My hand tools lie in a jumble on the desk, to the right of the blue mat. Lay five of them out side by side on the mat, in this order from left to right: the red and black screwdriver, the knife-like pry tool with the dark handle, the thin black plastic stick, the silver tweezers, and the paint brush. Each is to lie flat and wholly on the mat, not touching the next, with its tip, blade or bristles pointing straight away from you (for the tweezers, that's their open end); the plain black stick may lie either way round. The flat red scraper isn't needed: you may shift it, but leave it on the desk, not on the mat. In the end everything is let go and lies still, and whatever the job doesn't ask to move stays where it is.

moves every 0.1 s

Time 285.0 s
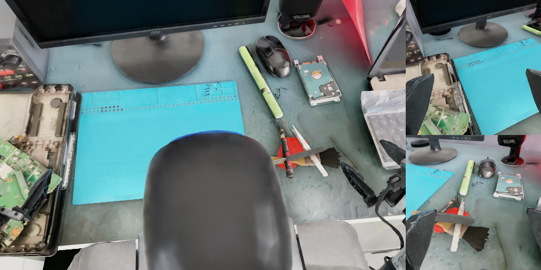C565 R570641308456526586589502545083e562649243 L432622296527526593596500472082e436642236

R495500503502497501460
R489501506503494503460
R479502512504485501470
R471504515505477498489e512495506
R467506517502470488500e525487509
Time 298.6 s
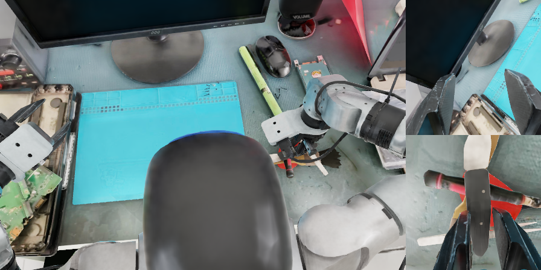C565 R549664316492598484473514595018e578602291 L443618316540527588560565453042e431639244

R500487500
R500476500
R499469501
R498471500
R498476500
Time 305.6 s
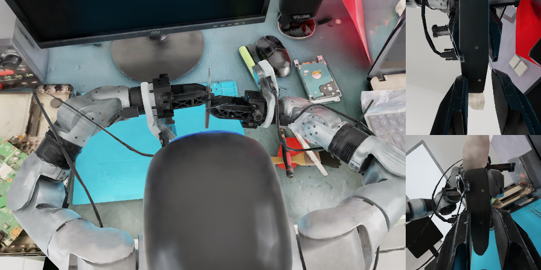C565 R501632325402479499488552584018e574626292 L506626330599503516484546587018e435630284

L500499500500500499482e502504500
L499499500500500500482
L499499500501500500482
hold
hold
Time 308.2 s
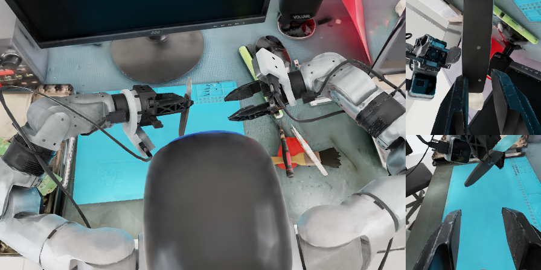C565 R511635324411543484488512599036e576610294 L495634329586539534449552568018e429621279

R519516499525480461500 L487521495485487518490
R522516500525478461500 L487522495485487518490
R523517500525474462500 L487524495484487519490
R523516500524471463500 L487525496483486519490
R524515501523468465500 L487527496483485519490
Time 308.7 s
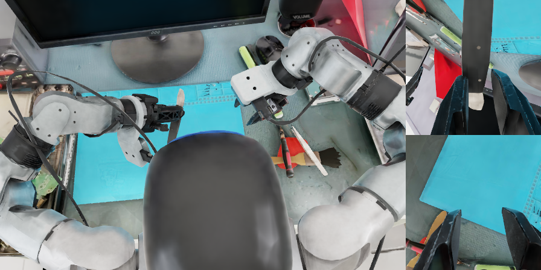C565 R519639324450585484454490588036e572602298 L490642328565565538426546549018e429616281

R525514501522466466500 L487528496483485519490
R526513501521463469500 L488527497483485519490
R527512501519461470500 L489526497483485519490
R528513501515460473500 L489526498484484519490
R528513500513459474500 L489526498485484518490
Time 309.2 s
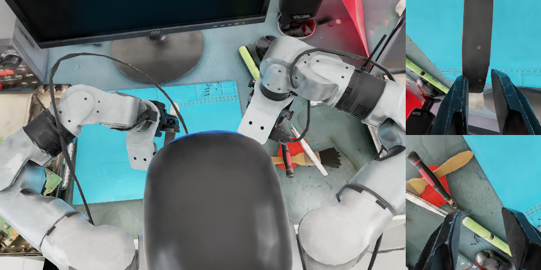C565 R530644324500600501408500539036e569599300 L485654326532590530406527520018e434614288

R530514499508459478500 L490524499486485518490
R531514498505460481500 L490523499486485517490
R534516497500463487500 L492521500487486516490
R535518496496464492500 L491520500488486516490
R533518496493469500500e511498487 L493518501491489513490
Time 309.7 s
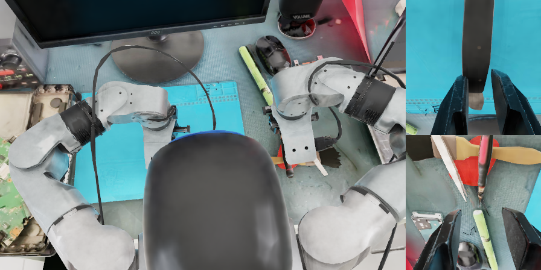C565 R543649324516598512403517483036e573599297 L482663325505599516400505499018e441615295

R530517496491474506500e510499488 L494517501493491510490
R527514495492481510500 L495515502497495505490e507493505
R522514494492486513500 L496515502498497502490e503492503
R514507498496491511500 L496512501
R509503501498494508500 L498510500
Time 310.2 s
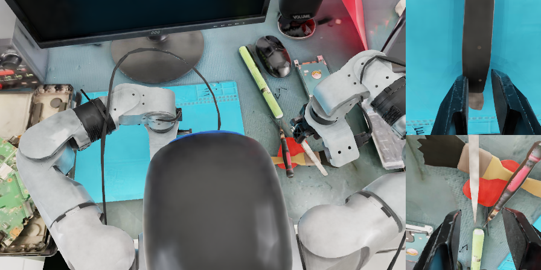C565 R552655322499600504409501458036e577601292 L481669325498599510400499493018e444614297

R504500502500498505500 L499504503
R503500502 L499502503
L499501503
L499500502
R501502499 L499500502
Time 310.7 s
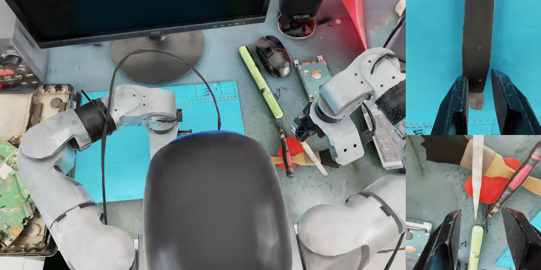C565 R553654323496600505410498456036e577602292 L481670325498599510400499494018e444614297

R501502499 L499500502
L498500503
L499500502
L499500502
L499500502
L499500502
L499500502
L499499502501499500519
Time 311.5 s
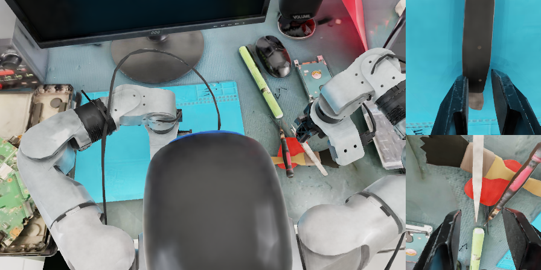C565 R553655323496600504410498457036e577602292 L481670325498599510400499494018e444614297

L499498502501499500519
L499498502501499500517
hold
hold
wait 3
R500501500500500500493 L500493501
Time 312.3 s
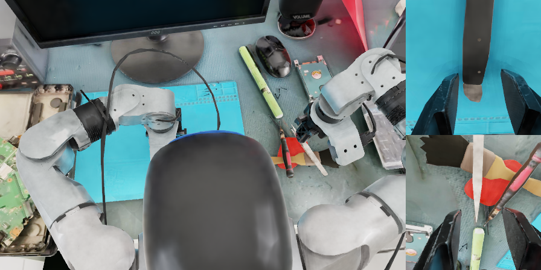C565 R553655323496600504410498457035e577603292 L481669326498599511400499492036e443613296

R500502500500500500493 L499487500
R500505501500500500495 L492475497500498499500
R499507502 L485466495500495497500
R499509502 L469465490501489495500e472474473
R499510503 L459468486502485493500e467476462
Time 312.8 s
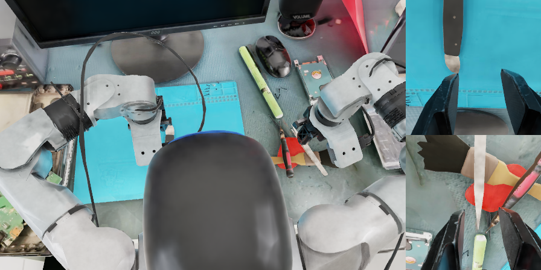C565 R554658322496600503409498458029e578604292 L471657325499599515402502481036e437607290

R498511503 L447479482501481492500
R497511503502500500500e500500500 L444487481500481491500
R497511503e500499500 L442493483501481491500
R499512502 L444495484502482491500
R499512501 L449499487502484492500
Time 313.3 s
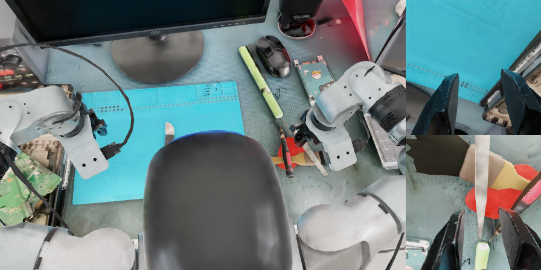C565 R554663323496600504409498459029e578606292 L446651317505598519413514452036e426602269

R498510501 L453500489502485493500
R498506502 L465502492501489495500
R498504502 L473503493500491497500
R498502502 L486504496499496499500
R498500501 L492504497
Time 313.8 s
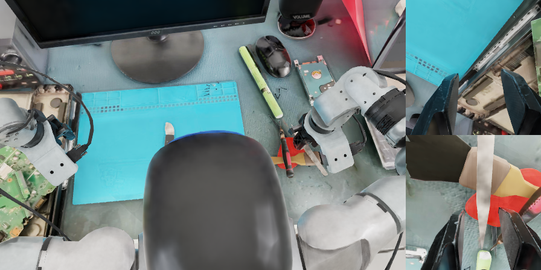C565 R554666323497600504409499459029e578607292 L434650315508597523421520442036e425601261

R497499501e500496500 L497504498
R498499501 L498504498
L498504498
L499503498
hold
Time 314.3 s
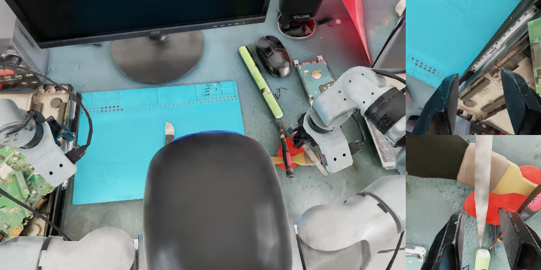C565 R553666323496600505409498459029e577607292 L433651314508597522421520442036e425601262

hold
R499500500501500500471
R500500500501500500471
R500500500500500500484
R500500500500500500491
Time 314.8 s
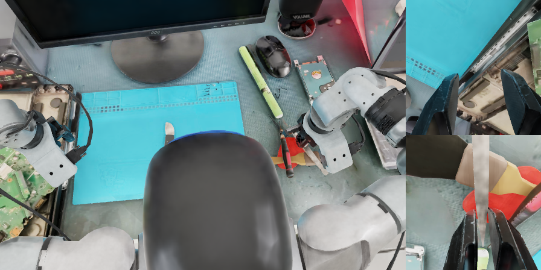C565 R553666323496600505409498458009e578606292 L434651314508597522421519442036e425601261

R500500500500500500491
R499500500500500500491
R500493501
R500487500
R499477499
R500471497
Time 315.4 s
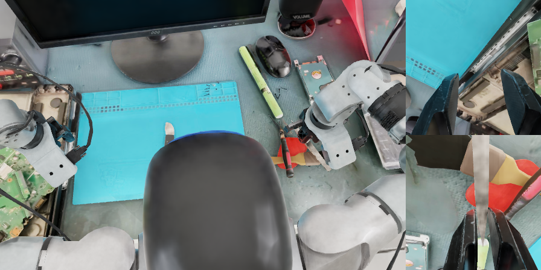C565 R553660324497600507409500458009e577604292 L434651314508597522421519442036e425601261

R500473497
R500479496
R499490496
R499496497
R499500497
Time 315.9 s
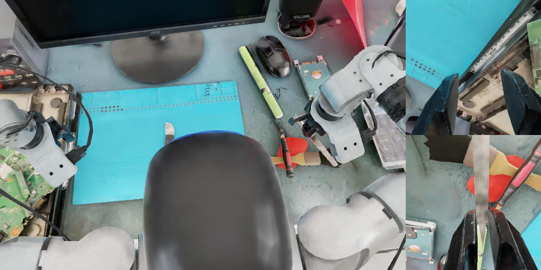C565 R553654324497600505409499458009e577600292 L434651314508597522421519442036e425601261

hold
hold
hold
hold
hold
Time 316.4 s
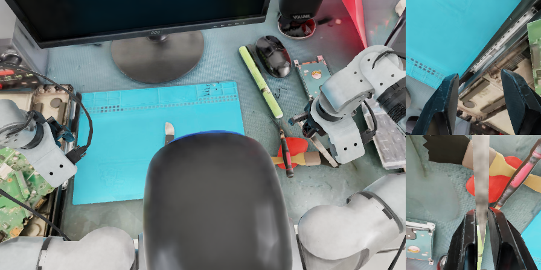C565 R553654323496600505409499458009e577599292 L434651314508597522421519442036e425601261

hold
R495495501
R489491501501501500491
R473489502501505501491
R460491502501509502491
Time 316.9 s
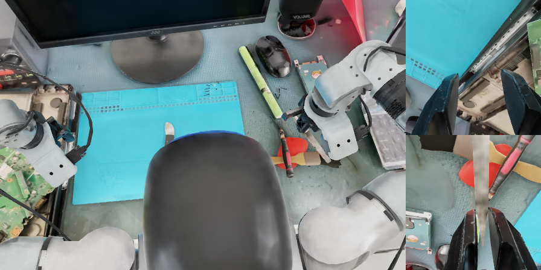C565 R547650325496600508408500460009e574597294 L434651314508597522421519442036e425601261

R445497504501513502491
R437502505501516502491
R430509507502517502491
R429512510504519502491
R432519512505519502491
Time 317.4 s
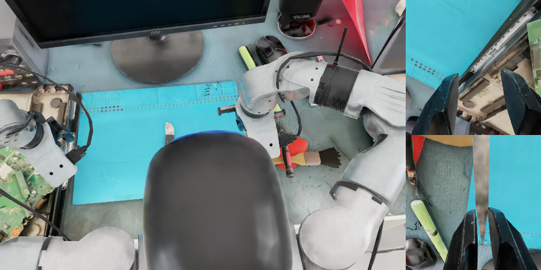C565 R518653326496599512402499478009e561598305 L434651314508597522421519442036e425601261

R437524513506519503491
R454531513505517502491
R467536514505514502491
R483531512505508501491
R492523509504504501491
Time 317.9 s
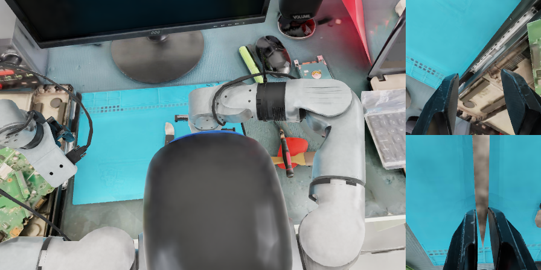C565 R501666327497599515400497496009e546606311 L434651314508597522421519442036e425601261

R498511507503501500491
R498504504
R497500503
R497500503
R497500503
R497500503
R497500503
R498500503
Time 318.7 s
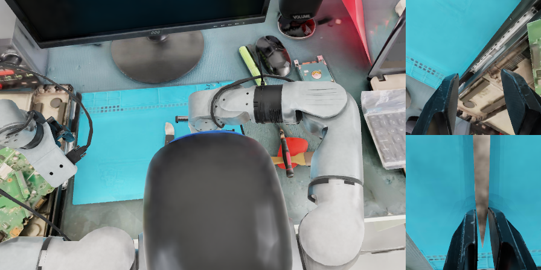C565 R502669328498599516400498498009e545608311 L434651314508597522421519442036e425601261

R498499503502500501514
R498498503502500501514
R498497503502499501512
R498498502
R498498502
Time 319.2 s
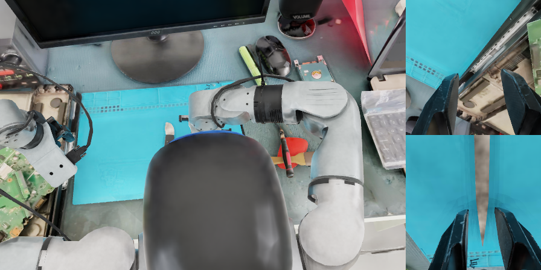C565 R502669329498599517400498498022e545608311 L434651314508597522421519442036e425601261

R497498502
R498498501
R498498501
R498498501
hold
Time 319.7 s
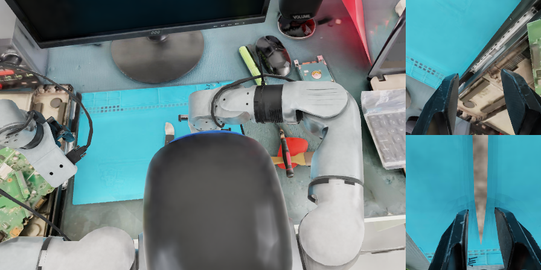C565 R501668329497598518400497497022e545607311 L434651314508597522421519442036e425601261

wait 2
R500492500500500500506
R502484499500500500506
R513470496498500500500
R524461492496500500500
R542462487494500500500
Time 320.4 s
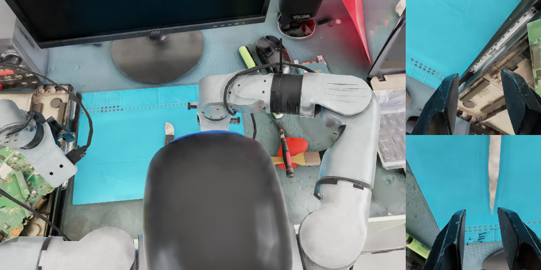C565 R506659331497598520400497499028e550602310 L434651314508597522421519442036e425601261

R554468481492498500500
R564480478491497499500
R566489477491496499500
R561503478491496500500
R555512480492496500500
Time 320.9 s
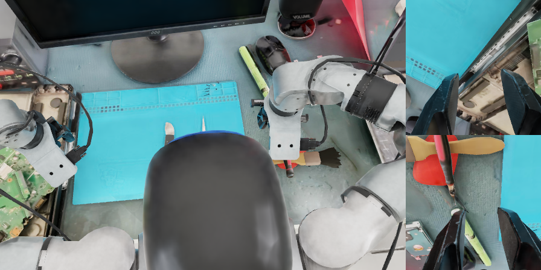C565 R536650324498599510400498499028e572596296 L434651314508597522421519442036e425601261

R536517486494496500500
R524519492496498499500
R510514495497499500500
R507509497
R503504497
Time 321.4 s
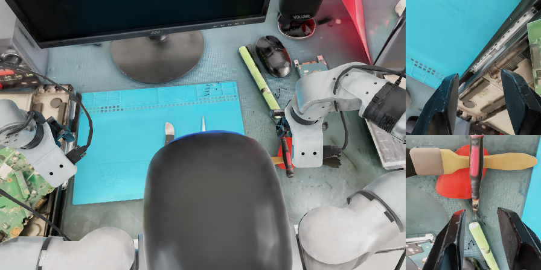C565 R543654322497600507400497495028e576598292 L434651314508597522421519442036e425601261

R503504497
R502504497497501500500
R503504497497501500500
R502503497
R500502498
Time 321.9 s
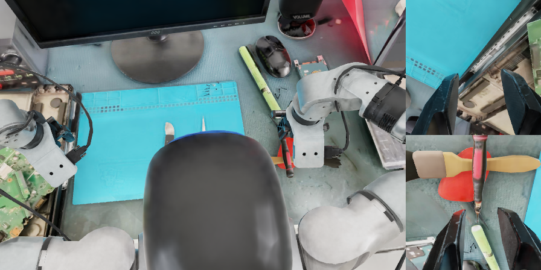C565 R544655322498600506400498496028e576598292 L434651314508597522421519442036e425601261

hold
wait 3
R499503500500501500506
R500507500500500500506
R500514501
R501519503
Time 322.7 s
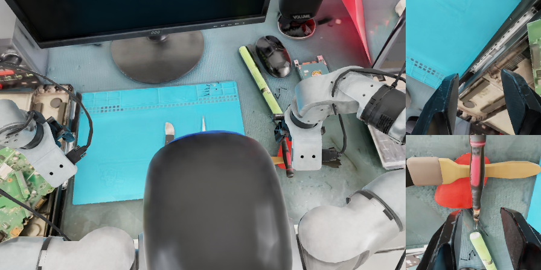C565 R543659321497600503400497496033e576599293 L434651314508597522421519442036e425601261

R501522504
R502522505502501499500
R502517505
R502513504
R502506504
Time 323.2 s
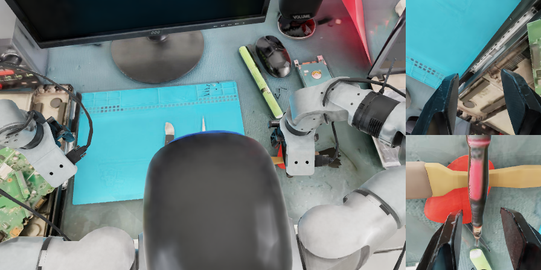C565 R543667322497600504400497497033e575603294 L434651314508597522421519442036e425601261

R502503502
R501500502
hold
R501500501501499499467
R501500501501499499467
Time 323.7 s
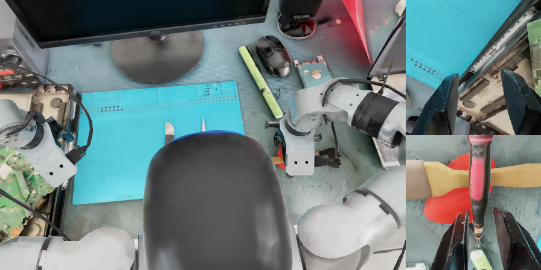C565 R544667322497600504400497497017e575603294 L434651314508597522421519442036e425601261

R501500501501499499480
R501500501501500499487
R501500501501500499487
R500500501501500500487
R500493501
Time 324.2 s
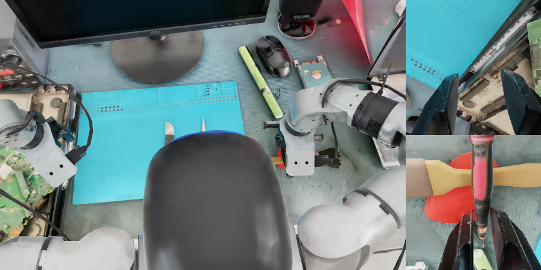C565 R544667322497600505400498496014e575603294 L434651314508597522421519442036e425601261

R501487501
R500476501
R498469499
R497470498
R498475497
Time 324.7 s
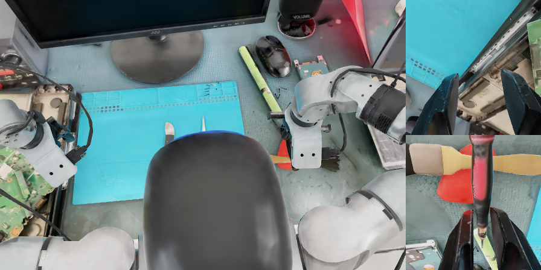C565 R545657323499600506400499496014e576599293 L434651314508597522421519442036e425601261

R497485498
R497492499
R498497500
R498497500
R498497500
R498497500
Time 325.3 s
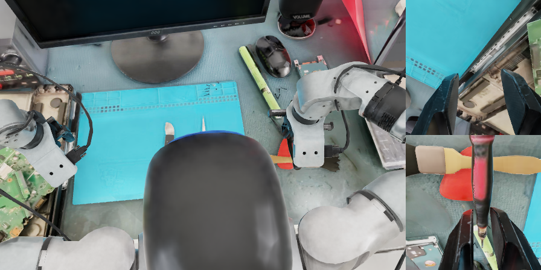C565 R544655322498600505400498496014e576598292 L434651314508597522421519442036e425601261

R498497500
R499498501
hold
hold
hold
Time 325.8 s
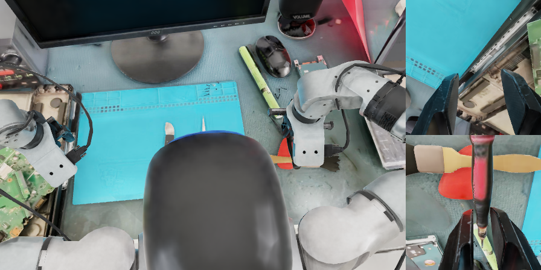C565 R544655323497600506400498496014e576598292 L434651314508597522421519442036e425601261

hold
R494496500
R489492500
R472490500501500501490
R458489500501500502490
R441492500502501503490
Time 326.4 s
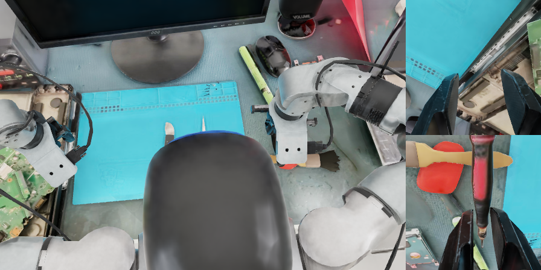C565 R533651323496600507400497494014e571597297 L434651314508597522421519442036e425601261

R434494501503502503490
R425499502504503504490
R422501504505504504490
R420506506505505505490
R421508510506506505490
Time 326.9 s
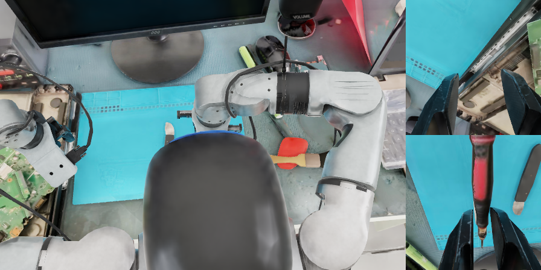C565 R499652320491599510401492494014e548600309 L434651314508597522421519442036e425601261

R425515512507505505490
R430519513507504505490
R448527514506504503490
R461531514506504503490
R481529513505503501490
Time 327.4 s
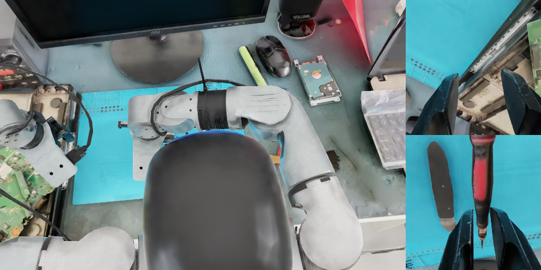C565 R472663321486598515401486497014e524607309 L434651314508597522421519442036e425601261

R492524510504502500490
R500513508503501500490
R500506505
R500501504
R500500503
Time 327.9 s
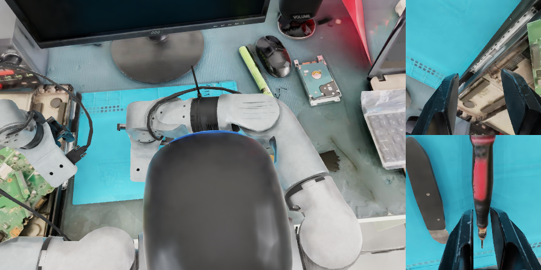C565 R471668323486598516401486498014e521611308 L434651314508597522421519442036e425601261

R500501502
R500501502
R500501502
hold
hold
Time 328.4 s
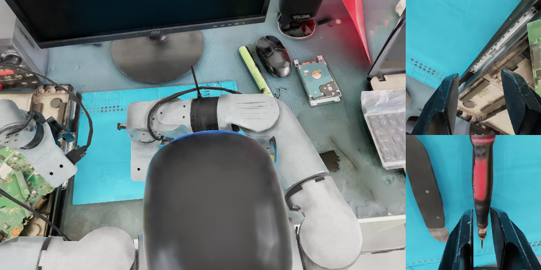C565 R471668323486597518401486498014e521611308 L434651314508597522421519442036e425601261

R500500499500500500514
R500500500500500500514
R500500500500500500512
hold
hold
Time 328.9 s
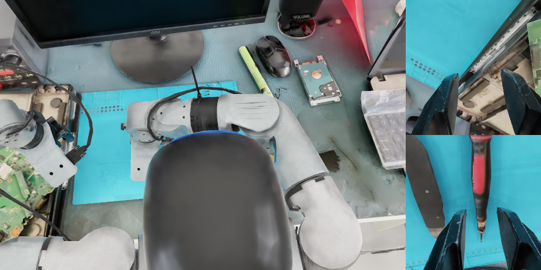C565 R471668323486597518401486498026e521611308 L434651314508597522421519442036e425601261

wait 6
R501494500500500500506
R503487500500500500506
R514476498499505500500
R524468496499509500500
R541468491496521501500
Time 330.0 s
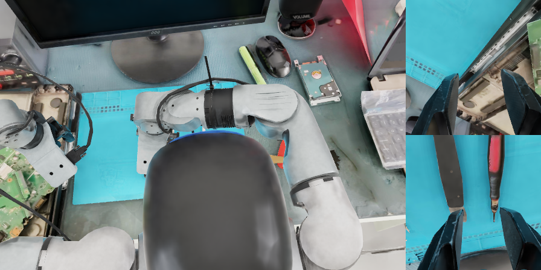C565 R478660325488597520401487506032e529607310 L434651314508597522421519442036e425601261

R552471486495529501500
R566477483493538502500
R574482481492542502500
R580488481492545502500e560485486
R582491481493545501500e560485477
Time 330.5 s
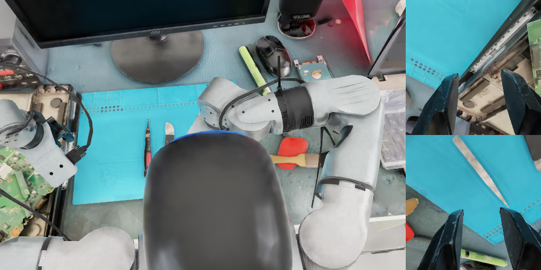C565 R511651320497599516423488562032e554601308 L434651314508597522421519442036e425601261

R583498480492544501500
R581502482492544501500
R574505484493541501500
R568506486494537501500
R557510489495531501500
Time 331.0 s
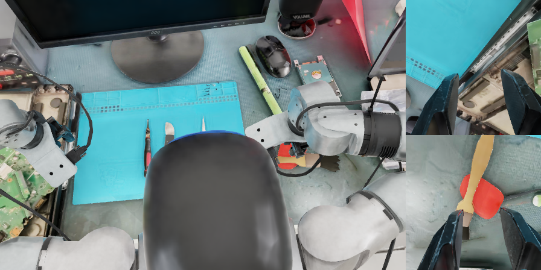C565 R546652314505600505477496597032e577599291 L434651314508597522421519442036e425601261

R548511492496527502500
R530513496497519502500
R519513497498514501500
R506509499499506501500
R504504498499504500500
